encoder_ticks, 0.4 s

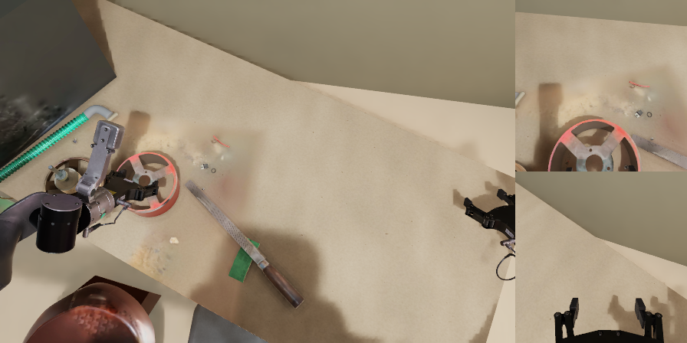R joints 0 29 33 -97 -7 41 66, 468 -426 134, 76 33 -56, 39 -92 -1, 71. L joints -43 90 63 -123 -100 31 26, 410 316 118, 59 -14 -79, -21 -98 1, 71. Camera 163 16 961, 34 5 -94, 14 -99 0
2048,2375,2423,945,1968,2509,2804,71,1564,3076,2767,647,906,2398,2342,71

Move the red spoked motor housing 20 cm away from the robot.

2048,2375,2423,945,1968,2509,2804,71,1517,3091,2837,631,879,2395,2378,71
